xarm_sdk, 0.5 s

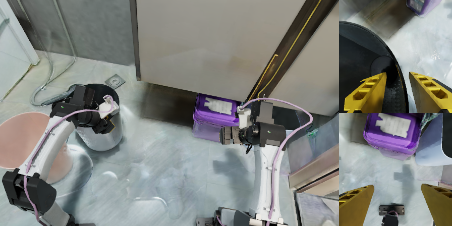R 270 -352 310, 47 -1 -89, 0 -100 1, 94. L 385 157 243, 37 -42 -83, -81 -58 -7, 44. Camera -111 -30 1010, 57 -8 -82, -5 -100 6
right.set_servo_cartesian([269.7, -352.1, 309.9, 179.2, -27.7, 0.5])
right.set_gripper_position(850)
left.set_servo_cartesian([384.7, 157.0, 242.6, -175.3, -33.5, -57.2])
left.set_gripper_position(396)

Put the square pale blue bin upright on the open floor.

right.set_servo_cartesian([269.6, -352.1, 309.9, 179.2, -27.7, 0.5])
left.set_servo_cartesian([354.1, 195.0, 333.6, -177.7, -38.5, -46.1])
left.set_gripper_position(452)
